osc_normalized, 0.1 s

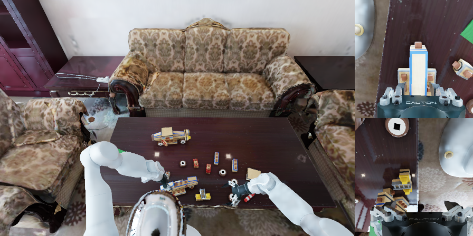R 357 -287 150, 1 71 -71, -100 1 0, 100. L 450 32 66, 10 -35 -93, 97 24 1, 49. Camera -81 -59 1262, 70 4 -71, 3 -100 -3

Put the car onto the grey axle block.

[0.000, 0.000, 0.000, 0.000, 0.000, 0.000, -1.00, 0.000, -0.006, -0.017, -0.001, 0.000, 0.004, 0.01]
